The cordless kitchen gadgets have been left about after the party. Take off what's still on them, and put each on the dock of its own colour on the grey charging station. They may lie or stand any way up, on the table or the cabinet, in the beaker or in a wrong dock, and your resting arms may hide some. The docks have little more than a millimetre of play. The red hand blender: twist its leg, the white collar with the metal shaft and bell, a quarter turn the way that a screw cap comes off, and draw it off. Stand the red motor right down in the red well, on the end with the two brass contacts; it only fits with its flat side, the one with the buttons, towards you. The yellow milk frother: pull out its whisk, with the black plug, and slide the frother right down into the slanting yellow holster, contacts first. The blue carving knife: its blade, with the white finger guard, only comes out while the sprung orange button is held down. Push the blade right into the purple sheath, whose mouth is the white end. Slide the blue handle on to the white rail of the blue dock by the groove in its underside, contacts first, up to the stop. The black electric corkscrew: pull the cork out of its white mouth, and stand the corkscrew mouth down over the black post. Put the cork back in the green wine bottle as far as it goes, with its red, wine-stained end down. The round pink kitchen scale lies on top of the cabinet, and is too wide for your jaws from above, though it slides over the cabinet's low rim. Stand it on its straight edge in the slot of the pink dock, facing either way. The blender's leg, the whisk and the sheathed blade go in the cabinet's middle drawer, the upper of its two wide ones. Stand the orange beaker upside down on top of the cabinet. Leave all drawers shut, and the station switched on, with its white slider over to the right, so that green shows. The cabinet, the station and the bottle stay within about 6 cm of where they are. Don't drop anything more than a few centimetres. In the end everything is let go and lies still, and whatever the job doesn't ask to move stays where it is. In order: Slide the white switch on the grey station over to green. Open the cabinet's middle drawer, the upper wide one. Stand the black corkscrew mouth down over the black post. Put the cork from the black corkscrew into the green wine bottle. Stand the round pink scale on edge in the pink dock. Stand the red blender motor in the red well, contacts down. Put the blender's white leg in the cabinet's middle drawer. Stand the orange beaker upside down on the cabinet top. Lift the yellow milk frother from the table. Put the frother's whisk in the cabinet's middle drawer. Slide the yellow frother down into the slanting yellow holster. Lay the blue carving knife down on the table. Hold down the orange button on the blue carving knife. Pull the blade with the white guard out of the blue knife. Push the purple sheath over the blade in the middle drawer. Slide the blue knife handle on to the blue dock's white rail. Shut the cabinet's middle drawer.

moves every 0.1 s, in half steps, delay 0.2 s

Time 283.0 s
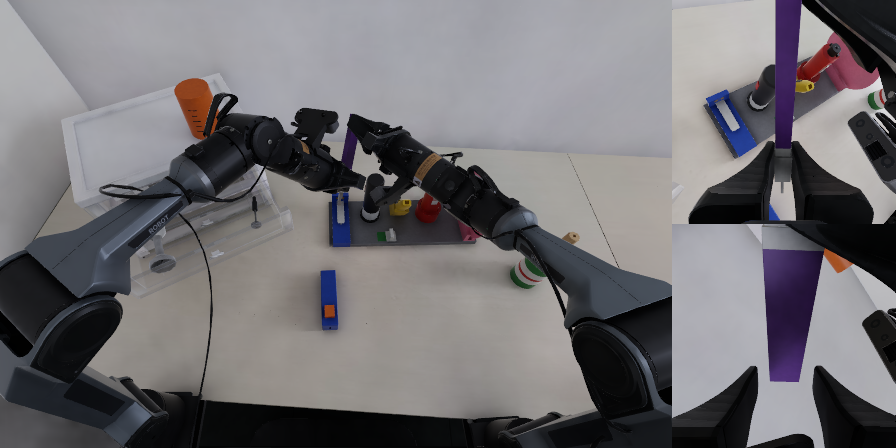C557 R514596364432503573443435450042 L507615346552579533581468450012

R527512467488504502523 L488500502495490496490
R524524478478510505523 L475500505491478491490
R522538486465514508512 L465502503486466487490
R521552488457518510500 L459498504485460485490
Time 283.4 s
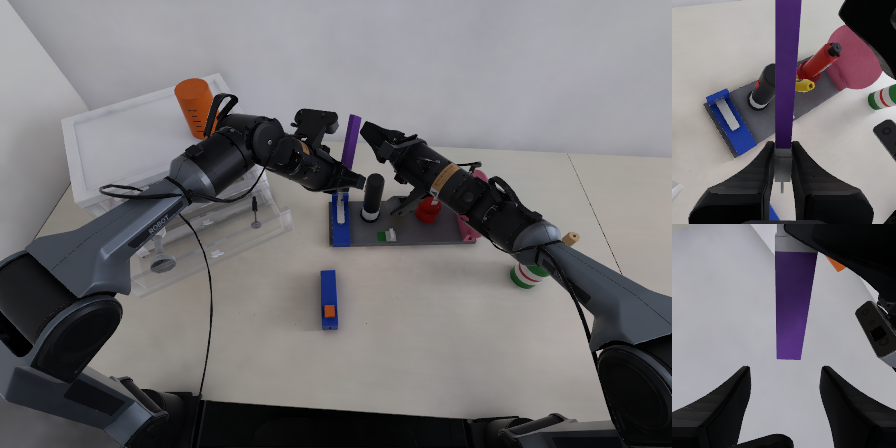C557 R520596359434505575443432453064 L506617346551580532582467454012

R517560489454518512500 L457496505486458483490
R511564487454518512500 L457498505486458483490
R504568486454518512500 L455500506487458484490
R499572487453520510500 L457500505484458484490
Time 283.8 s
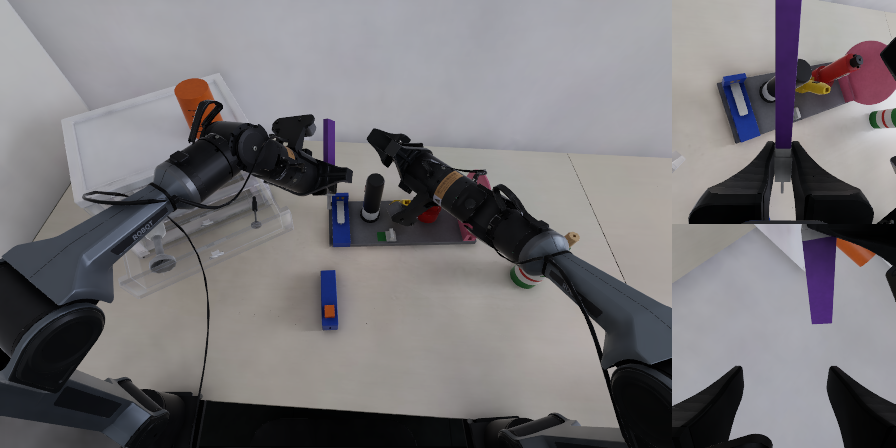C557 R523604358441518579444421476065 L499618346549580536587457477012

R494574485452520513500 L456500504484458484490
R491578484452520513500 L455502505485458485490
R489580483452522513500 L454502503487458484490
R489584483454522512500 L454502503487458484490
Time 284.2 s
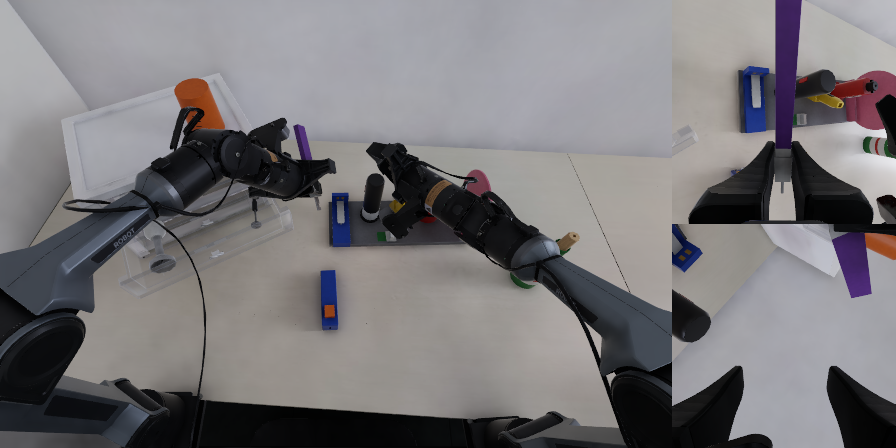C557 R523613357448532579449414502065 L492620346546580538586449503012

R488582482455524513500 L454502503487458484490
R487578480458524514500 L455504505487458484490
R486576478457528517500 L454504503486458487490
R487574477457530517500 L454506503486458487490
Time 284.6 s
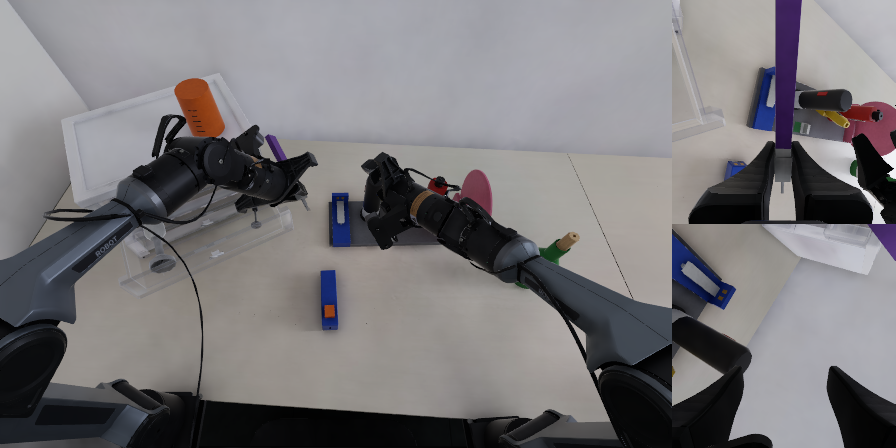C557 R521624354454546576457414527065 L485622345543581540578444528012

R488572475459532516500 L452504504486458487490
R488568475461532517500 L451506502488458486490
R488560475464534518500 L453506501487458484490
R487556473467536518500 L453506501487458484490
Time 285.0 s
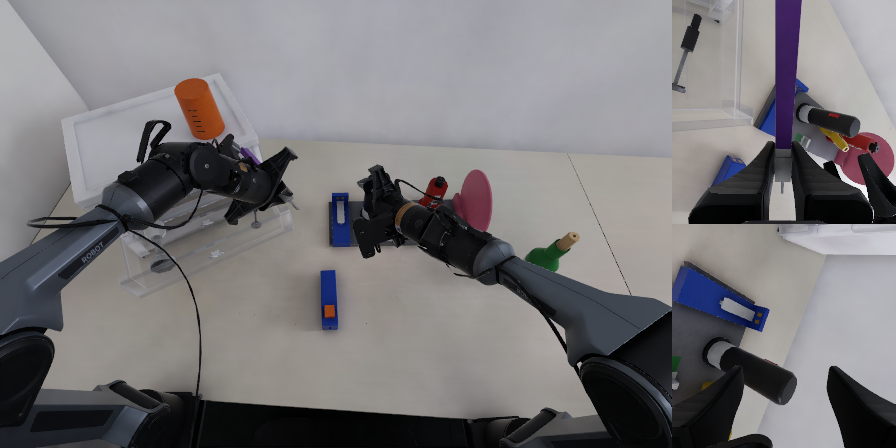C557 R519635351462559571471419551065 L477624345539582542564443551012

R487550473471536518500 L453506501486458487490
R489546472473538517500 L454506500486458487490
R491542471473538517500 L453508498486458487490
R492540468473540517500 L452510499486458487490
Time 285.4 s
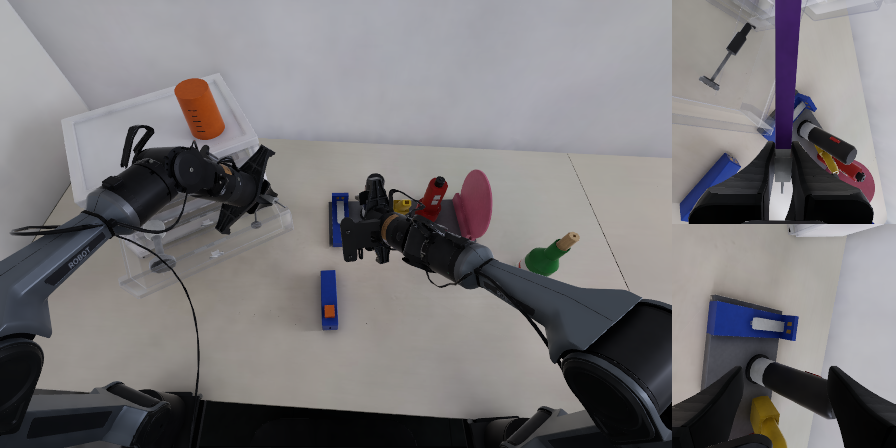C557 R516642347468567567492427568065 L470625345535583543545445570012

R492534468474540519500 L452510499483458486490
R491530466476542522500 L452510499484460488490
R488524466478542521500 L451512498484460488490
R487522464480544522500 L451514495484460488490
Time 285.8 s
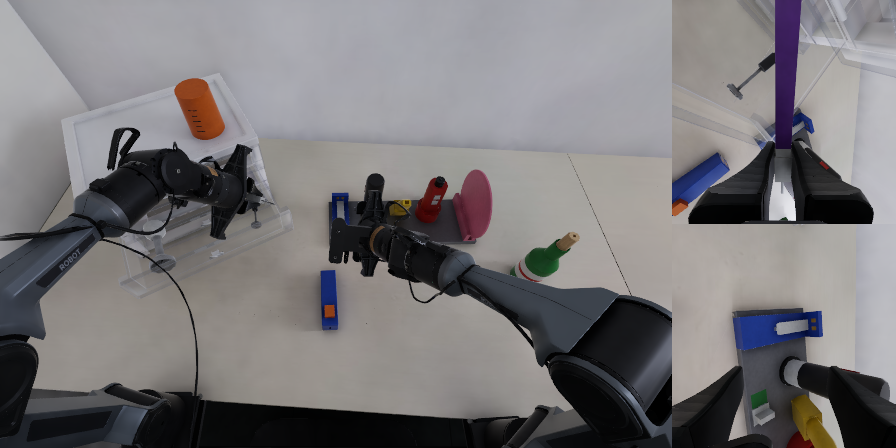C557 R514647342474572564514437577065 L463627346531585544522449583012

R489518463481542520500 L450514496482458487490
R489516463480544522500 L450514496482458487490
R489514463482542521500 L450516496482460487490
R485514460483544523500 L451518495482460487490
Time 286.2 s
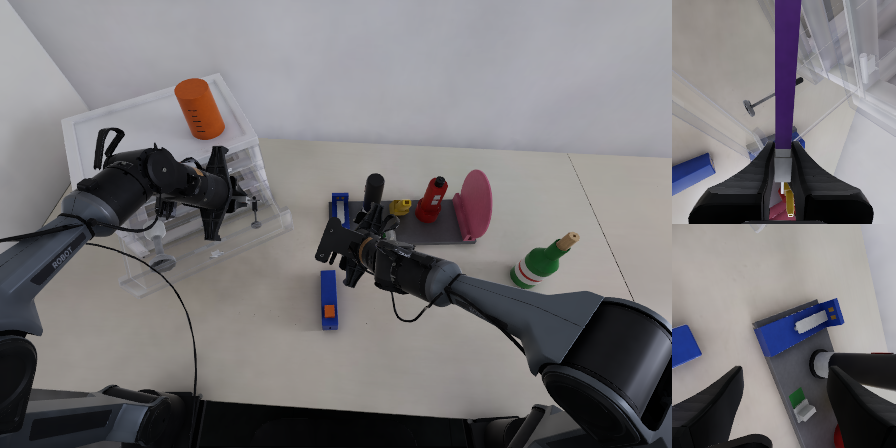C557 R511650336479576562539448576065 L455629346527586542498456590012

R484516459483544523500 L453524494482460487490
R484516459484544520500 L456532495482460487490
R485516456484544520500 L468550495484470491490
R484516454484544520500 L479566495488480495490
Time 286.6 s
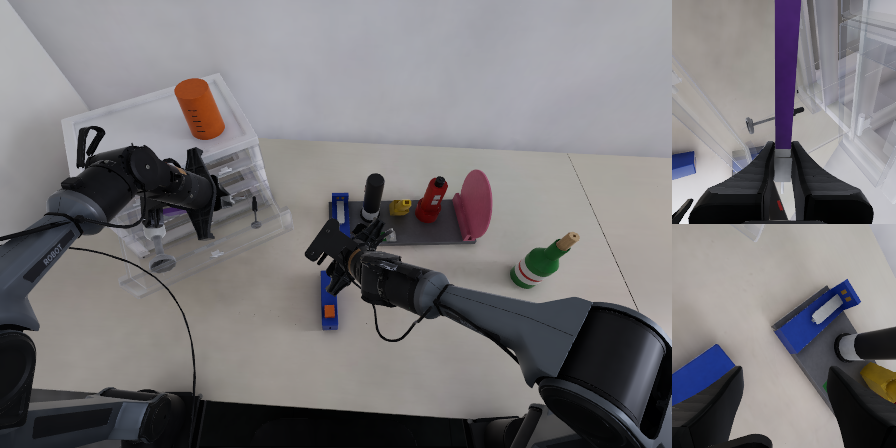C557 R507651330482578560562462569065 L447631346523588542474464590012

R485520451486546519500 L490572499494490497490
R484520450486546519500 L496568502
R484522450485546518500 L499558503
R486524450486546517500 L499552503
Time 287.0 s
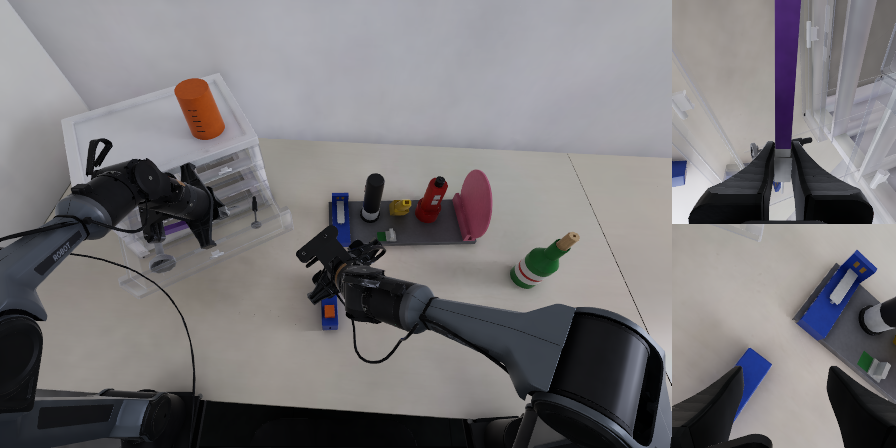C557 R504654322486581557580476554065 L445641345522590539465470589012

R490528448486546517500 L499534503
R492530448488548516500 L499520503
R497532449488548516500 L499510503500500500514
R500534450490548515500 L500508500500500500514
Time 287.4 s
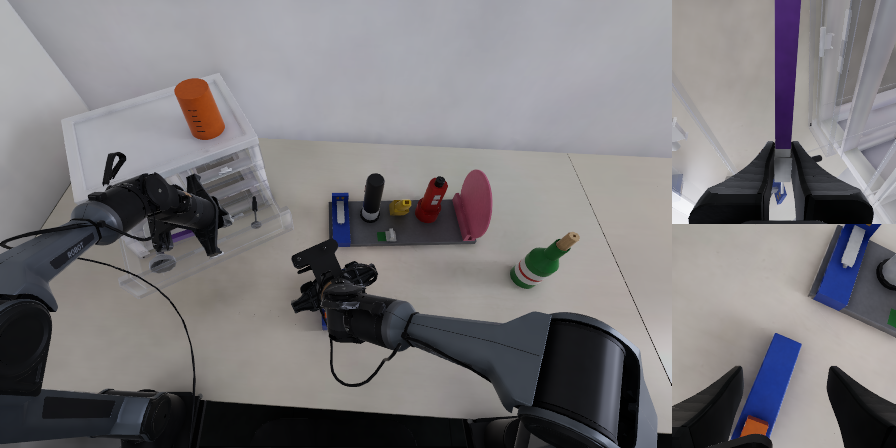C557 R500657315490584554593489534065 L445647345522589539465470589012

R505532456491544512500 L500508500498500501511
R510530460491538509500 L499508498
R512520475496526505500 L494488489
R513514486497514499500 L490466482500502500500
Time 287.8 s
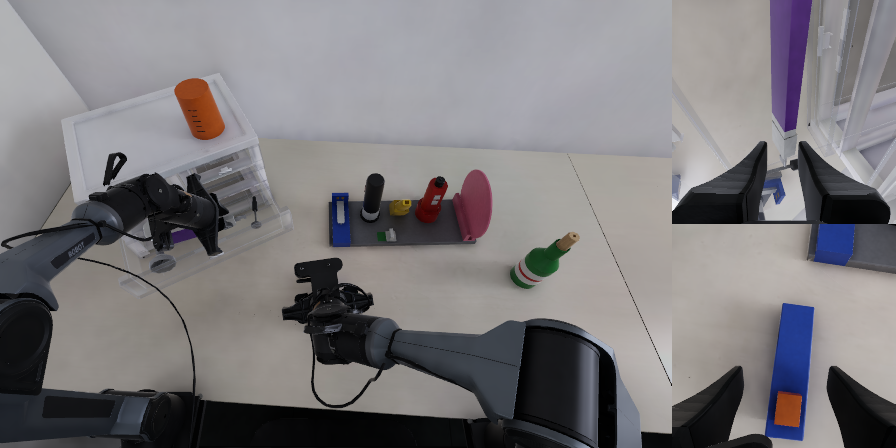C557 R499662308494586551599500511065 L445647346522589539465470589024

R514510492500506496500 L489450481
R515508494501502493500 L490442482
R515508494501502493500 L493446488
R515508494501502493500 L493454492
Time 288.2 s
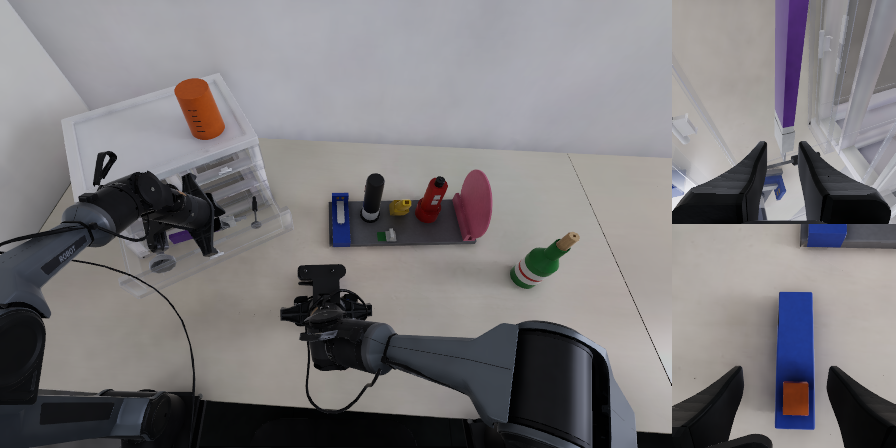C557 R498662306495586551600503506065 L444643343523589538465471589024

R513508495499502494500 L494460494
R511506499 L495464496
R506502499 L496466497
L497468499
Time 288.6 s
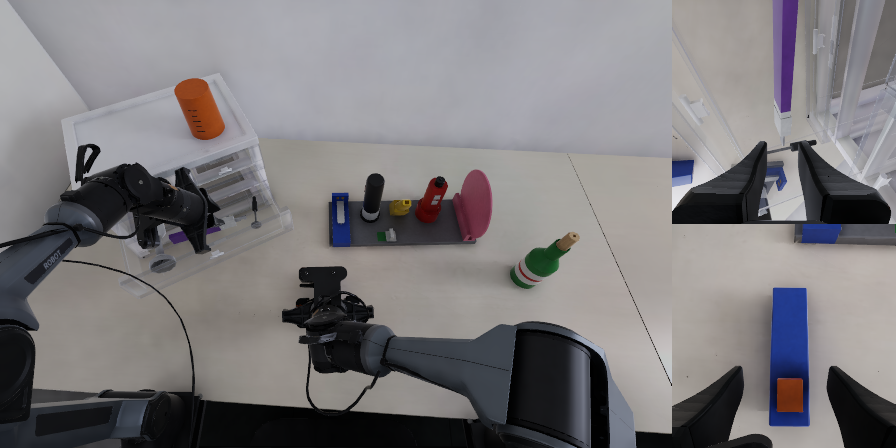C557 R500663306497586551600500505065 L443638342523590538466471589024

L497468499
L496468497
L496472497
L496478497
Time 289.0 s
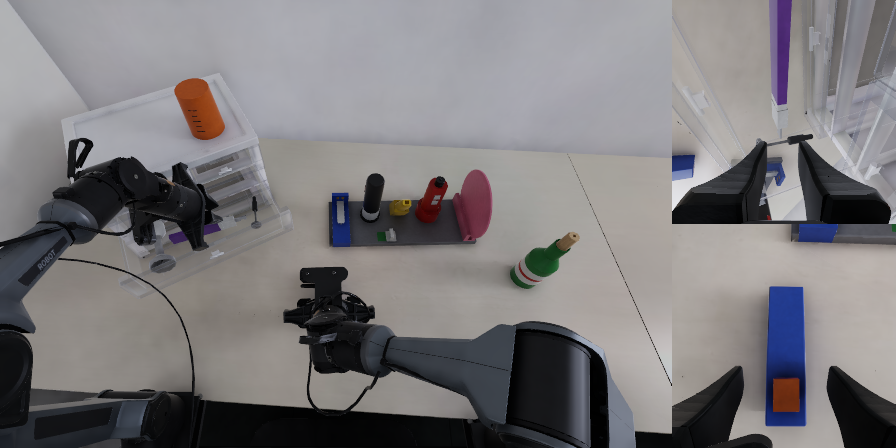C557 R500663306498586550600500505065 L443635342523590538466471589024

L497482499
L497484499
L496484500
L497488499
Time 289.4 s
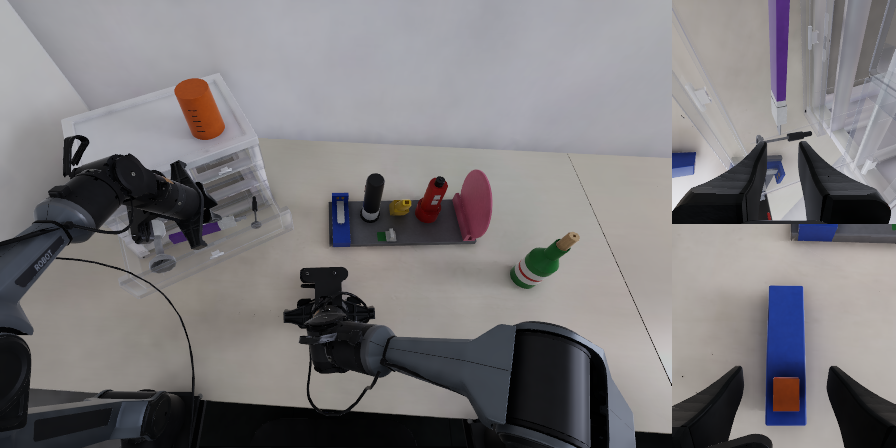C557 R501663306498586550600500504065 L443634342523590538466471589024

L497492499
L500496500
hold
hold
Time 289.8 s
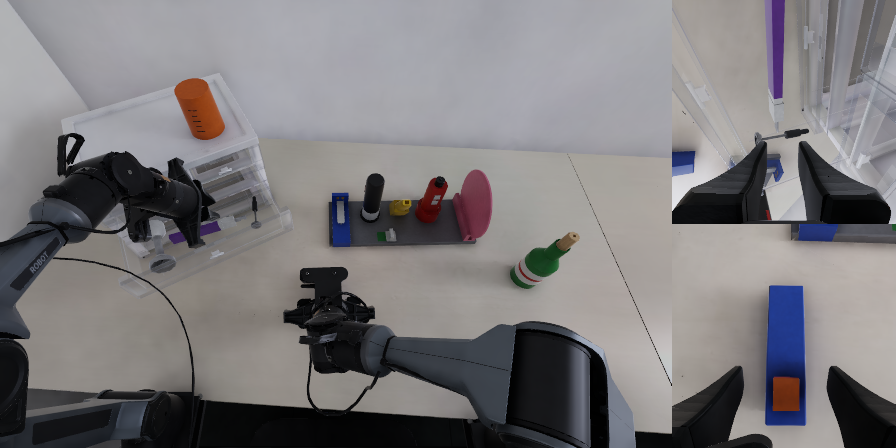C557 R501663306498586550600500505065 L443632342523589539466470589024

hold
R498514513 L514496488508508502522
R498528526 L528492476515516503522
R497538531 L538494465524526503512
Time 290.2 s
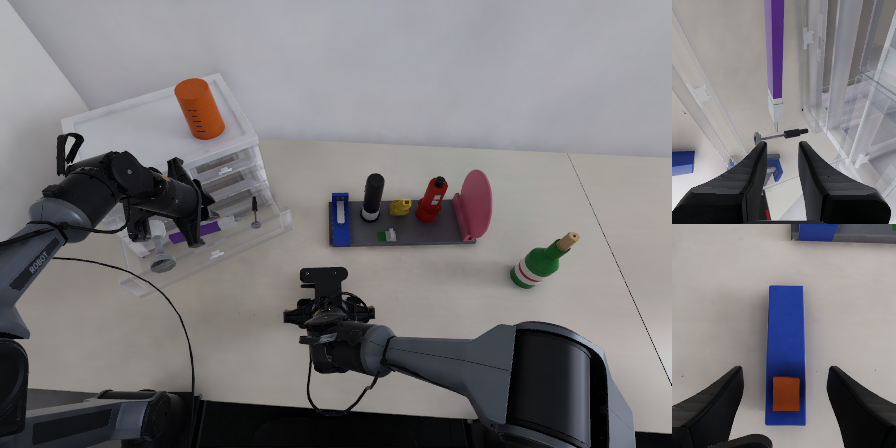C557 R501664306498586550600500505065 L443631342523589540466469589034

R492538532 L546500463530532504500
R489534529 L551506468531536503500
R487530526503498505500 L552510469532536505500
R488520520503500505500 L547514474532534508500
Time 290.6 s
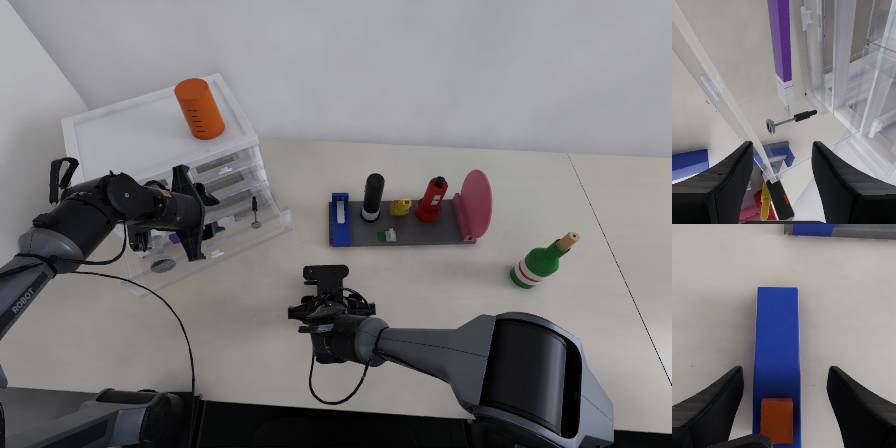C557 R502670309500587549600498504065 L448630335527583548481456588046

R487508514503500505500 L544518476534532511500
R489502509503498505460 L537522480533530514500
R488500507502498504460 L532526483533530518500
R488500507502498504460 L524528485533528523500
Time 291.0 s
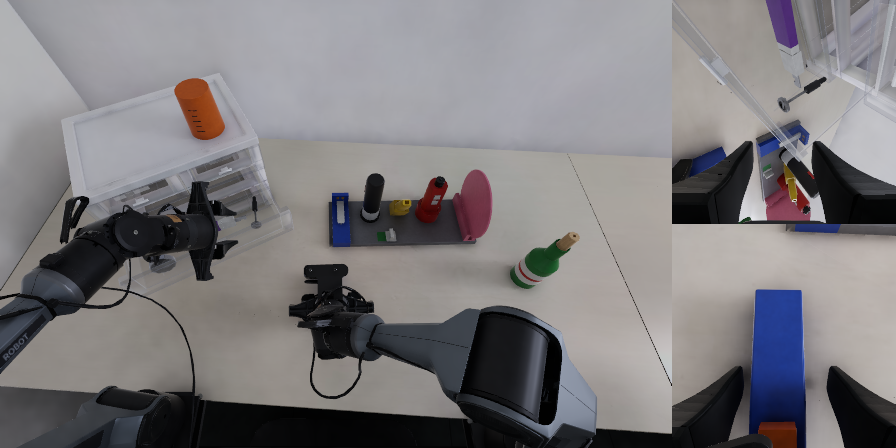C557 R502673311500587550600498504052 L456633331533576556500441580046

R491500505502498504467 L517528486532526526500
R491500505500498504467 L512526489532522528500
R493500504499500503467 L509526491533522530500
R495486503 L506530490529520532500
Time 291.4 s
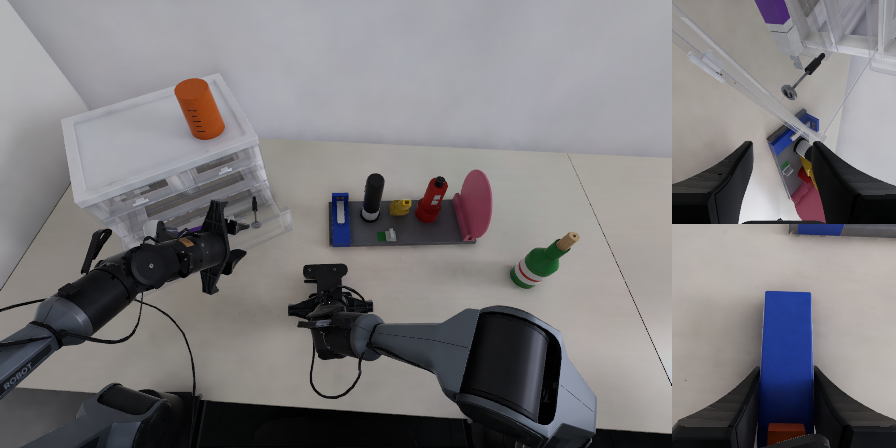C557 R501672312499586551600499505034 L459637328534570563520429568046

R498470501 L501534490528522535500
R499454498 L500534491526520538500
R502440499 L500536491525520541500
R504436500 L495542491521516546500
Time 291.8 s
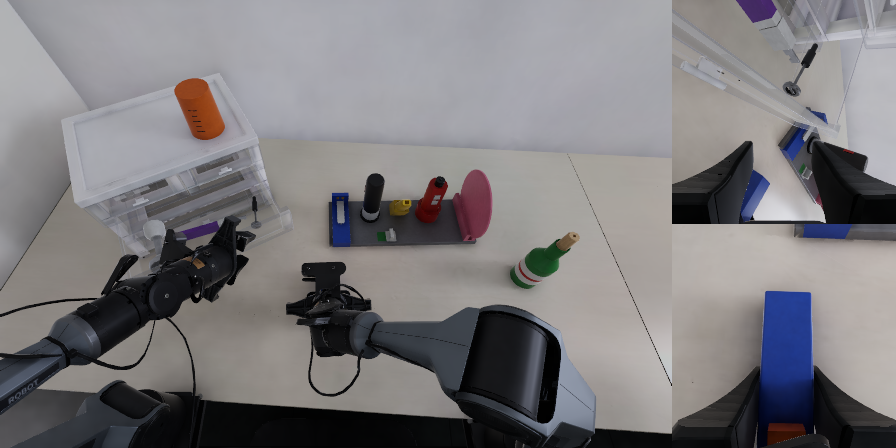C557 R500671312497587550600500505034 L460641326531565570540425552046

R504440500 L486546492517512548500
R506458499 L481546490515508549500
R506474499 L479544487514508550500
R505484497 L477538483512508551500
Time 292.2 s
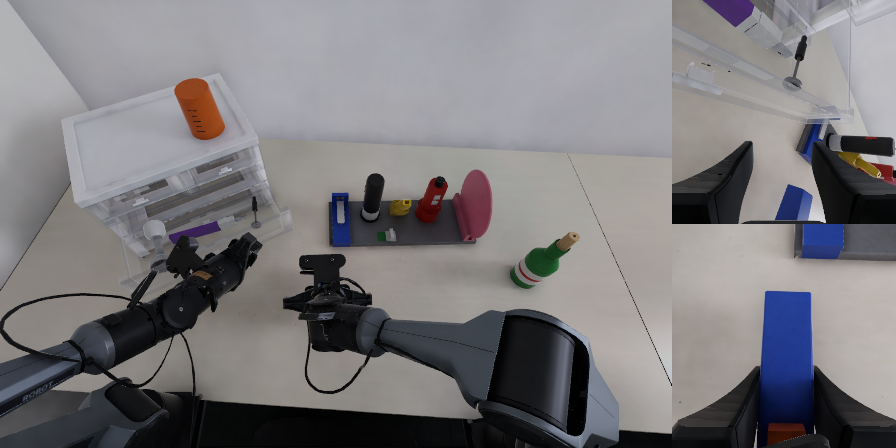C557 R500663312497586550600500505034 L461646325524562575561430538046

R504486498 L473532480512508551500
R504486498 L470524475512508551500
R502488499 L468518472513506552500
R502492499 L464510467511506553500
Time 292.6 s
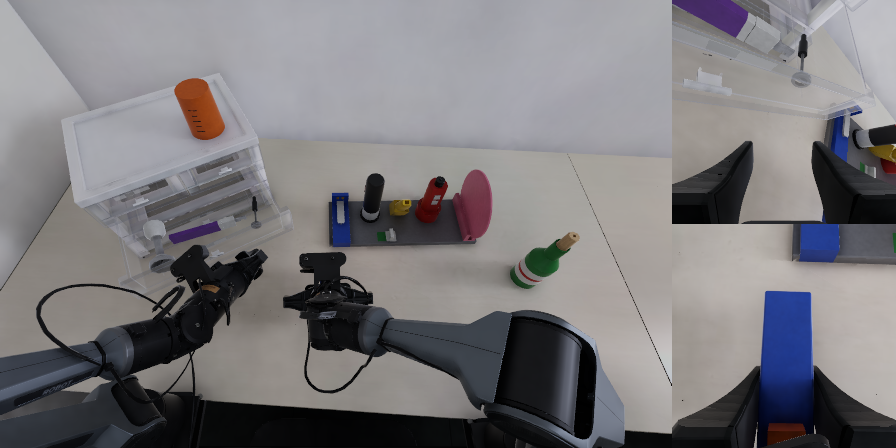C557 R500662312498587550600500505034 L460649322515560579578444528046

L458504466509504554500
L451502465508504555500
L446498468507502553500
L456498478505500538500
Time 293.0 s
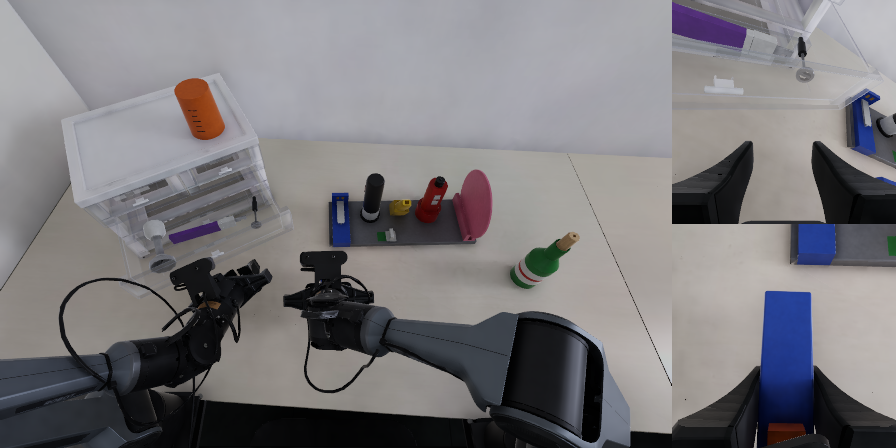C557 R500661312498586550600500504034 L457649318503557582591465521046

L456498490504500537500
L457496496503500535500
L457496496503502535500
L466498496504502528500
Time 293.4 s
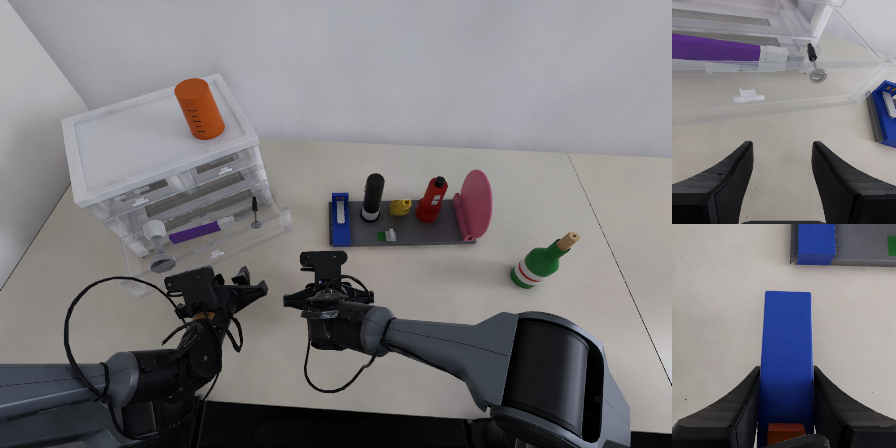C557 R500661312498586550600500504034 L452648316495555583596481519046

L470500499503500521500
L470500503502500520500
L469500506503500521500
L467498507503500521500
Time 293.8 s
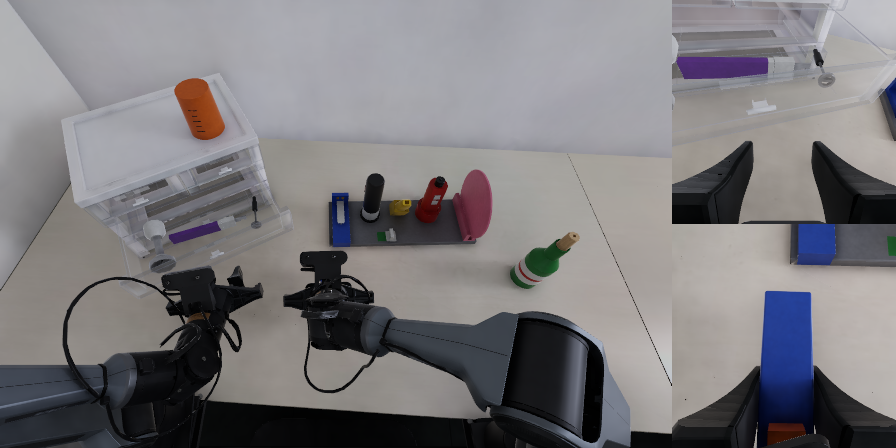C557 R500661312498586550600500504034 L449647316491553584598490517046

L470498507504500520500
L475500505502500517500
L480502502502500512500
L484504500501500511500
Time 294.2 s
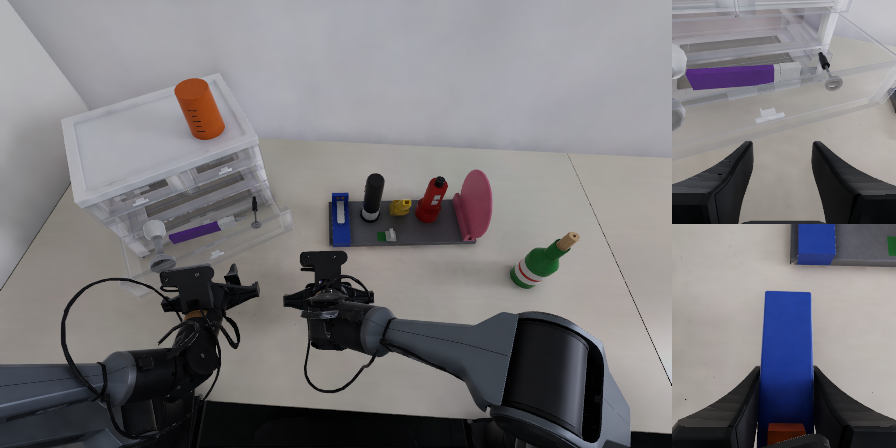C557 R500661312498586550600500504034 L447646317488551585599496516046

L486504499501500511500
L485504497501498511500
L485504497501498511500
L486504499500498509500
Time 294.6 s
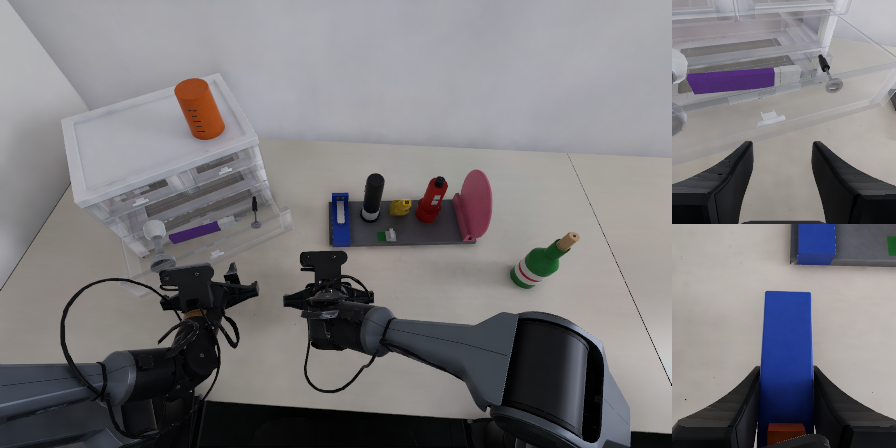C557 R500661312498586550600500504034 L446646317488551585599497516046

L492504498
L497502499
hold
hold
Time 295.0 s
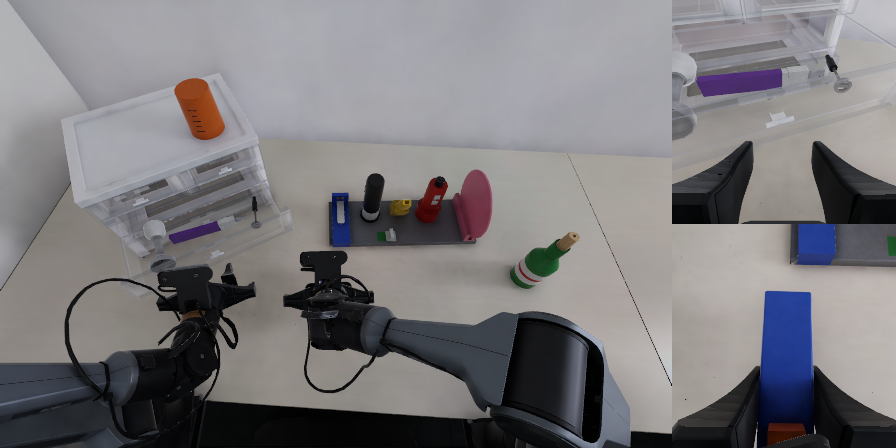C557 R500661312498586550600500504034 L445647317485550585599500517046

hold
R505500522 L493508513
R510500547 L488514527501502497500
R516496571 L489518534
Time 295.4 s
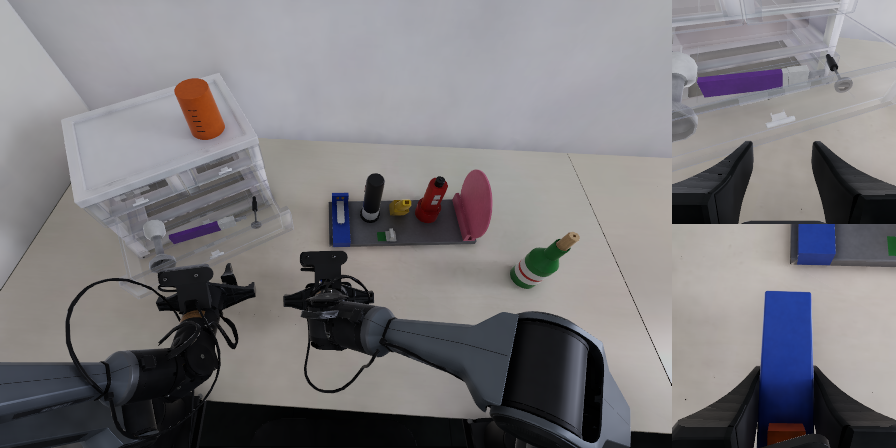C557 R500661312498587550600500504034 L444647318484550585599502517046

R514494584 L499518535500504496500
R512496587502498504490 L502516533500504496500
R502498561 L504512523
R503504563 L494504535499502494500
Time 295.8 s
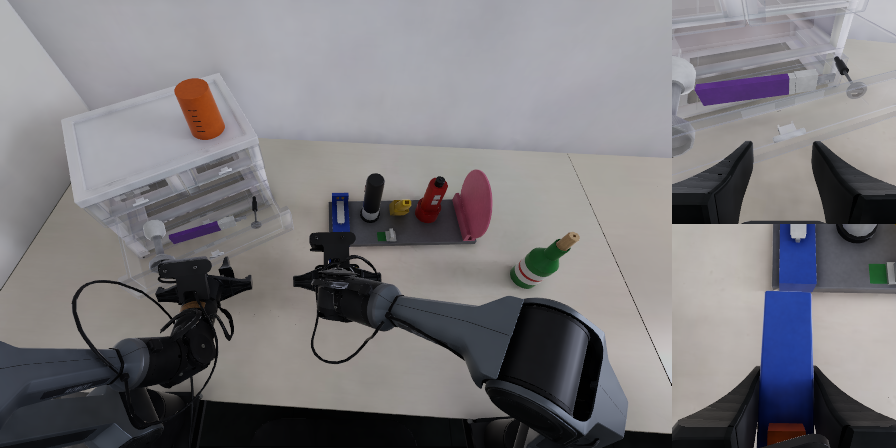C557 R505660324500587550600498502034 L441650323484549586599503517046

R505506571 L481500552
R501506556 L487498546
R500518537 L485496552
R493530520501498502490 L481494561
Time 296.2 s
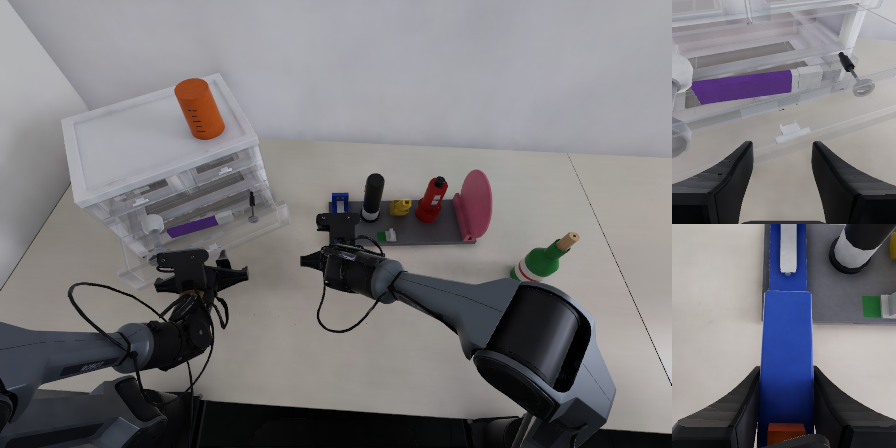C557 R508661334500586550600498503034 L438651329484550585599502517046

R489526513 L473492572
R490516510 L471492575
R491504509 L471492575
R491502509 L470492578504502498500
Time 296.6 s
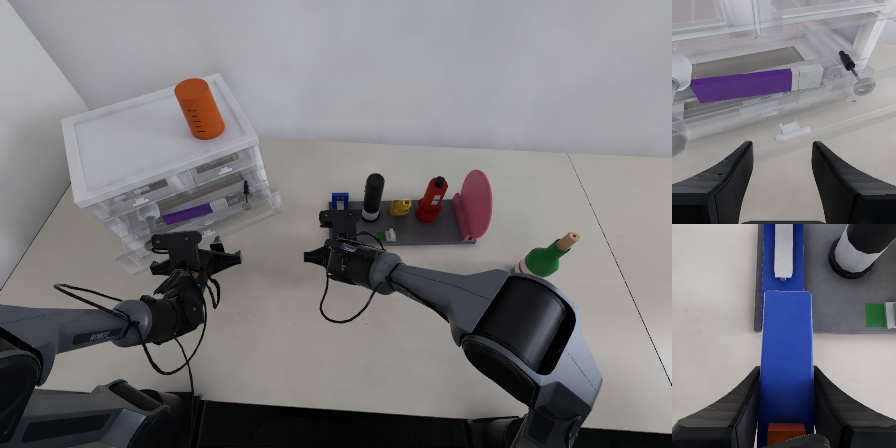C557 R508664335501587549600498503034 L433651338485551585599502517046

R491502509 L474492569
R493502508 L477490558
R494500506 L482490546
R497498504 L485490538
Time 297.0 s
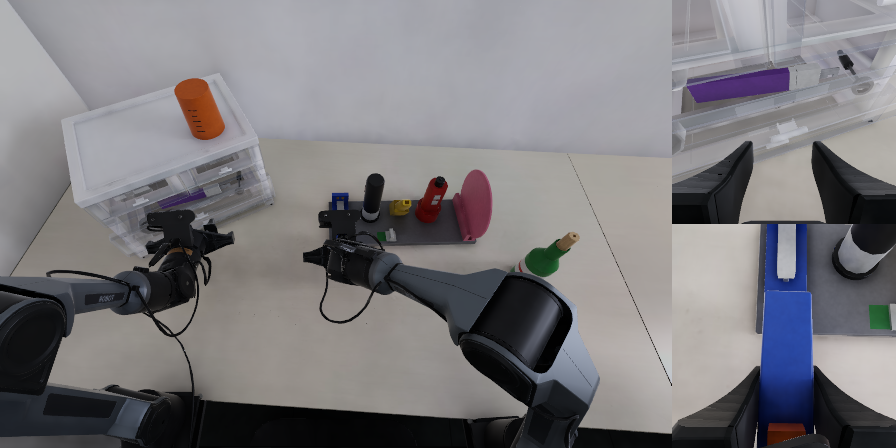C557 R508665336500587550600498504034 L428652348485551585599502516046

L487490535
L488490532
L493490524
L496490518
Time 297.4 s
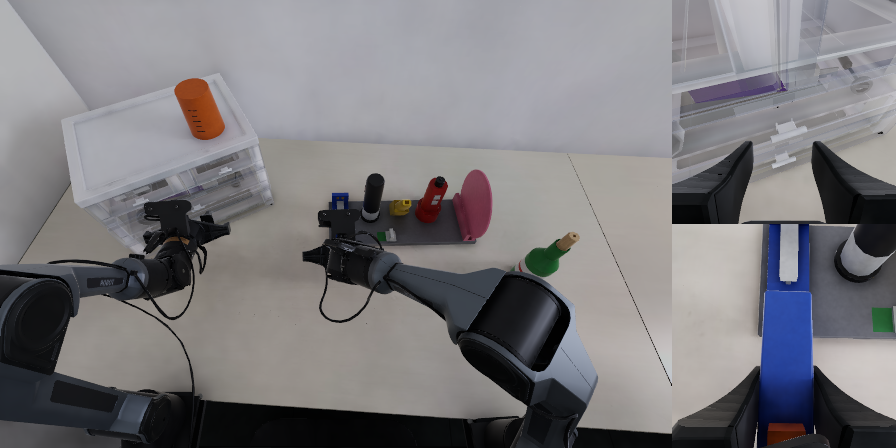C557 R507665336499586550600499504034 L425652353485551585599502516046

L500490512
L499490510
L504482495
L507474480
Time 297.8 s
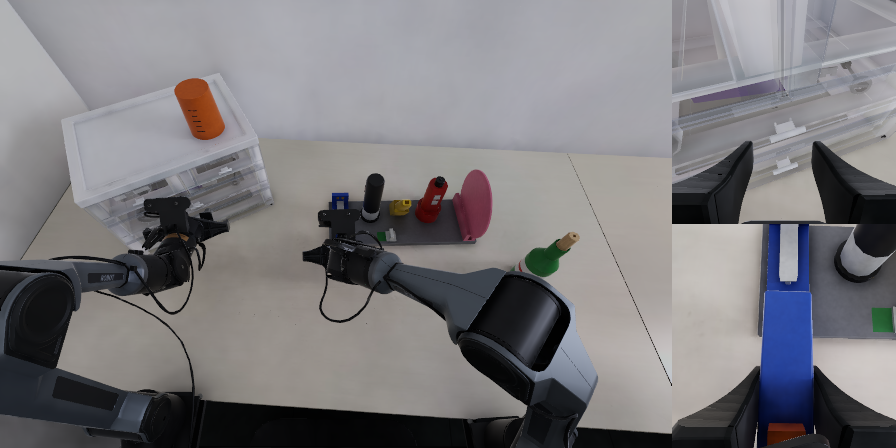C557 R507665336499586550600499504034 L425652354486551585599502515046

L508470468
L508474461
L507480464
L506482469
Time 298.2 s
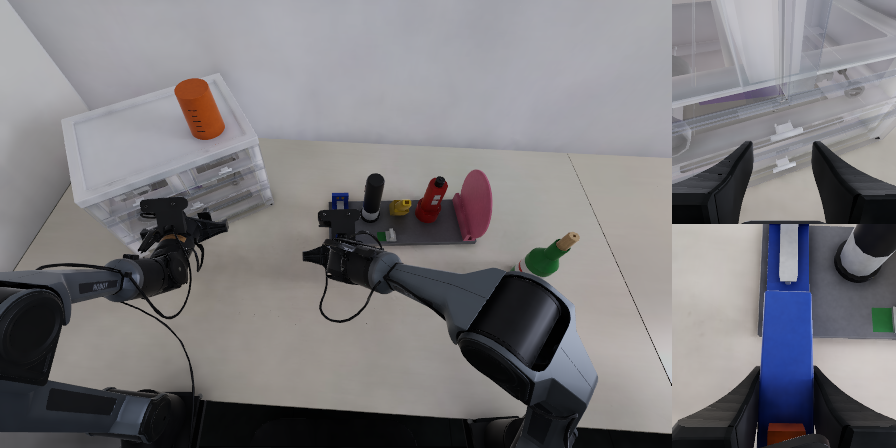C557 R507665336499586550600499504034 L426648351486550586599501516046

L505486477
L505488479
L505490479
L505488479
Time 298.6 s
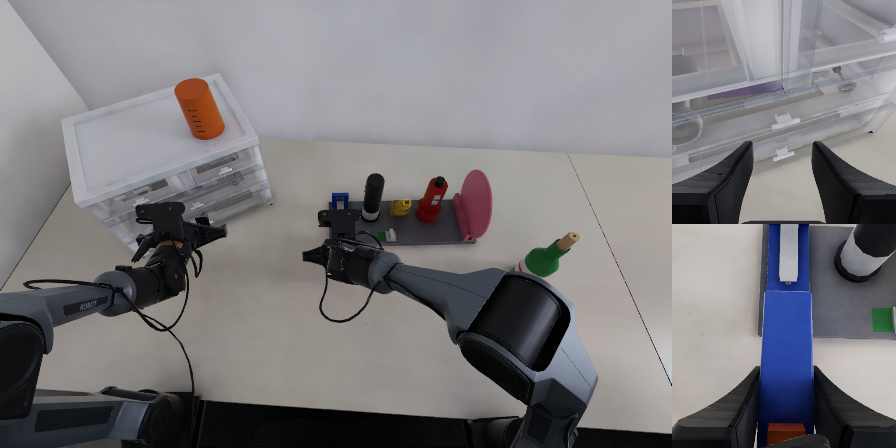C557 R507665336499586550600499504034 L427646347485550586599501516046

L506488478
L506490481
L504494486
L502496492
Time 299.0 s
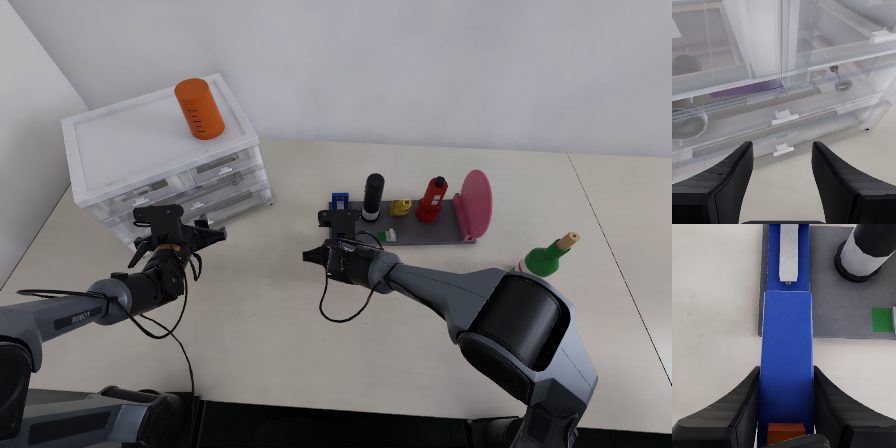C557 R507665336499586550600499504034 L427645345485550586599501516046

L503496494
L503496494
L503496494
L502498495
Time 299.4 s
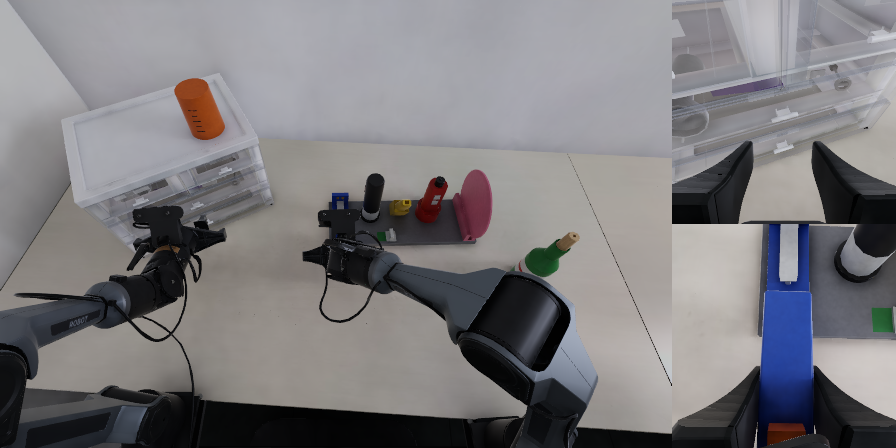C557 R507665336499586550600499504034 L427644344485550586599501516046

L501498497
hold
hold
hold
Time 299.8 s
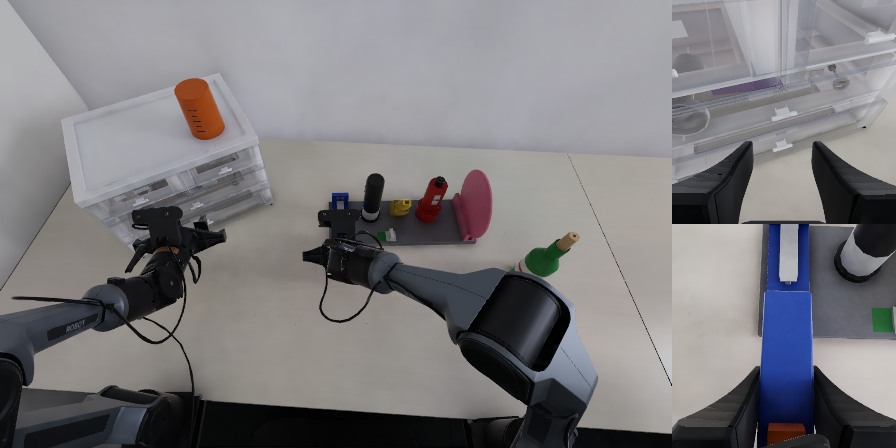C557 R507665336499586550600499504034 L427644343486550586599501516046

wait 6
R501500502496502502490
R500502504492504502490
R499504507492504502490
R500510504494502501490
R504516503
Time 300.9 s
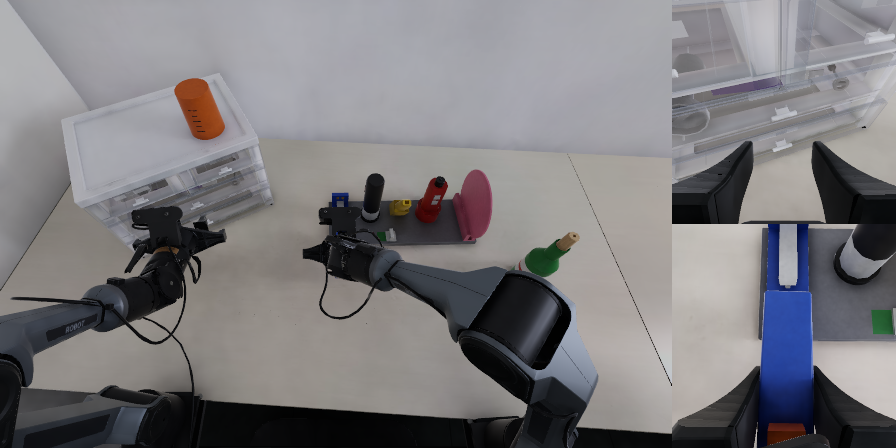C557 R507664338497587549600501503034 L427644343486550586599501516046

R504518503
R502514504
R500510504
R498508505
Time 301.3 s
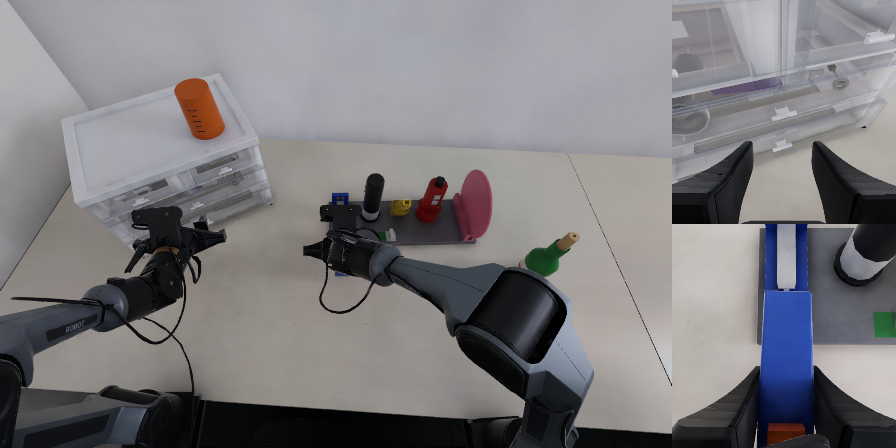C557 R507665339498588548600501502034 L427644343486550586599501516046

R499508507
R499508507
R501508506
R501508502
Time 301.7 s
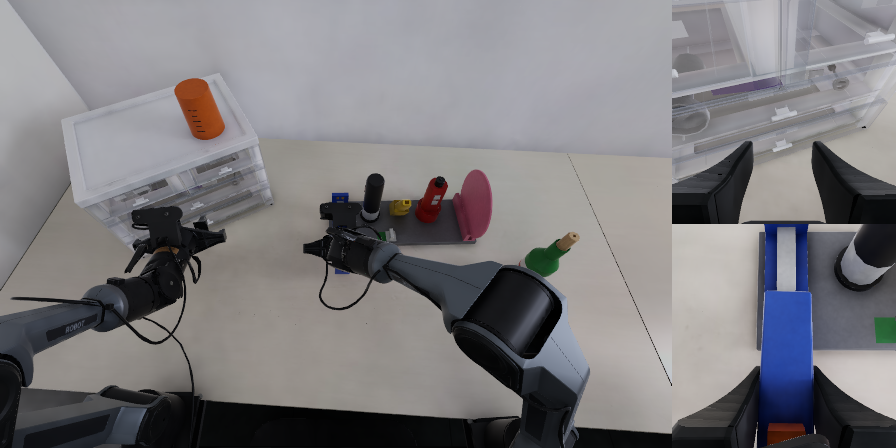C557 R507665341498587548600501502034 L427644343486550586599501516046

R500508500
R499508498
R498506496
R500506496
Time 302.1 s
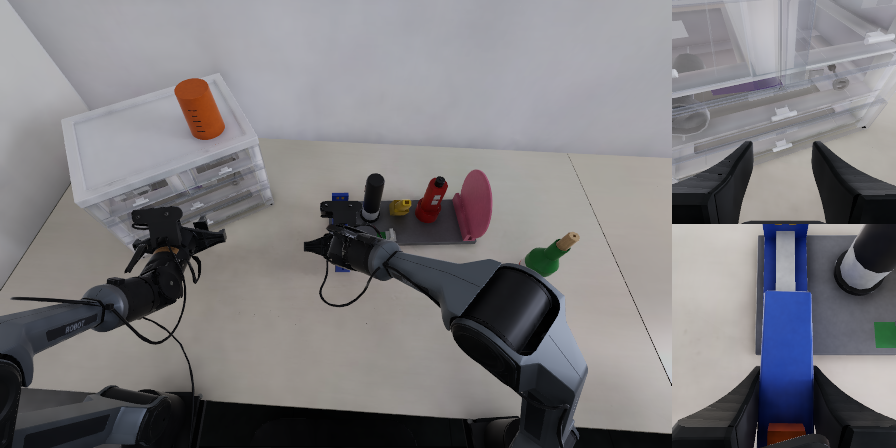C557 R507665341498587548600501502034 L427644343486550586599501516046

R500508496
R501506497
R501504497
hold
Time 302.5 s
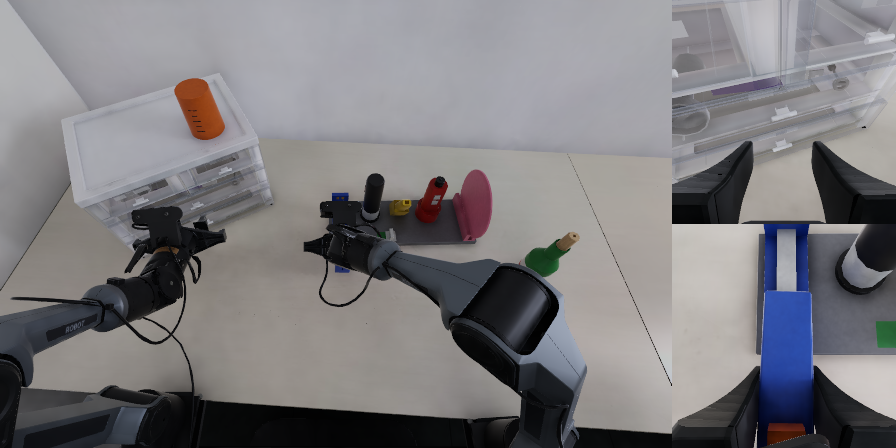C557 R507666341498588548600501502034 L427644343486550586599501516046

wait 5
R501502502
R503500505
R504500507
R503500510
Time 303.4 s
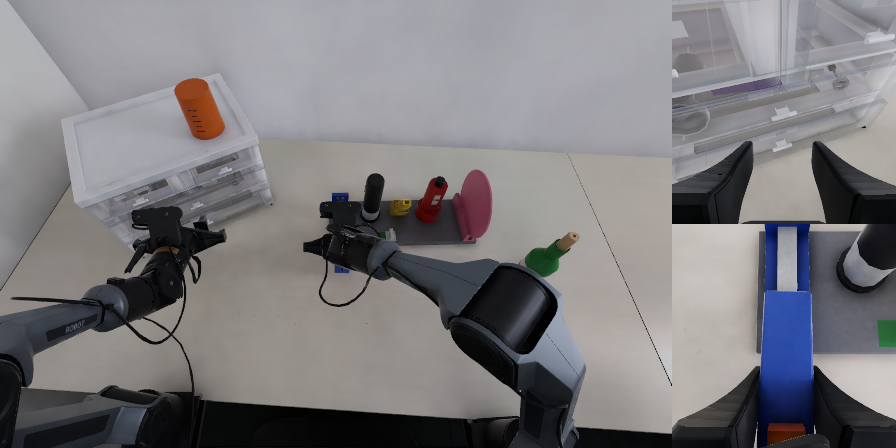C557 R507666341498588548600501502034 L427644343486550586599501516046

R501500511
R501500511
R503500510
R503500510
